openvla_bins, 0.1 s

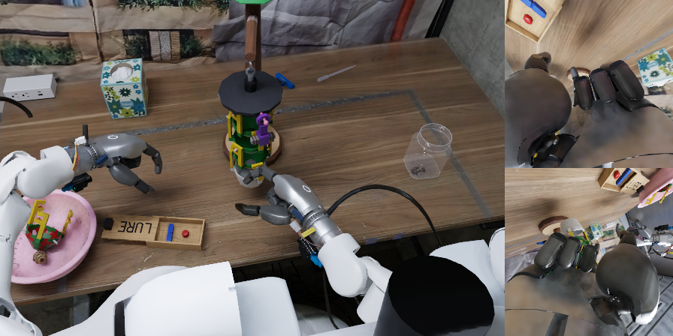R -13 59 955, -75 18 63, -28 78 -56, 50, tips -84 -123 234, -82 -187 235, -35 -137 137, -14 -139 133, 0 -145 126. L -226 28 1031, 26 64 72, 12 -77 63, 41, tips -84 133 216, -83 186 217, -43 145 119, -22 148 117, -5 154 112. Camera 968, 0 -62 -78

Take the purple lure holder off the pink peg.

136 121 123 130 125 135 120 129 127 128 129 129 128 128 128 128 128 128 128 128 128 128 134 122 126 127 136 122 89 129 130 128 128 127 128 128 128 128 128 128 128 128 128 128
